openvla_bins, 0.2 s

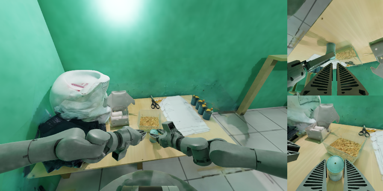R 69 240 743, -44 9 89, 85 -27 44, 54. L -1 214 662, 46 16 87, -81 -32 48, 12. Base. Camera 678, 0 -84 -54

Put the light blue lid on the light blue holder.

126 124 130 114 132 119 104 128 128 128 128 128 128 27 128 128 128
